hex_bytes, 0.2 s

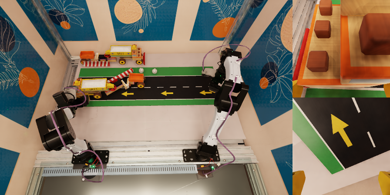R 423 827 571, 2 100 -1, 48 0 88, 86. L -431 881 513, -2 59 81, 100 -3 5, 92. Camera 943, 0 87 50, 100 0 0

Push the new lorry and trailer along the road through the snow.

80080080080080080012380980979D7F87FE7FE000
